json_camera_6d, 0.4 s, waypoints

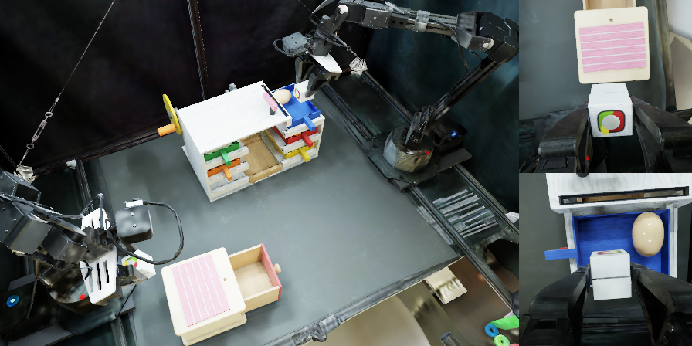R 118 -223 971, -36 69 63, -41 -73 55, 36. L -216 169 656, 40 41 82, 35 76 -55, 37. Camera 889, 0 -59 -80
{"right": {"position": [0.118, -0.223, 0.971], "rotation": [-0.839, 0.063, -0.540, -0.410, -0.725, 0.553], "gripper": 0.036}, "left": {"position": [-0.216, 0.169, 0.656], "rotation": [0.844, -0.511, -0.162, 0.351, 0.755, -0.553], "gripper": 0.037}}

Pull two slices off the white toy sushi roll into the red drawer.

{"right": {"position": [0.116, -0.194, 0.996], "rotation": [-0.839, 0.061, -0.541, -0.412, -0.720, 0.558], "gripper": 0.029}, "left": {"position": [-0.216, 0.169, 0.656], "rotation": [0.845, -0.511, -0.159, 0.354, 0.756, -0.551], "gripper": 0.031}}
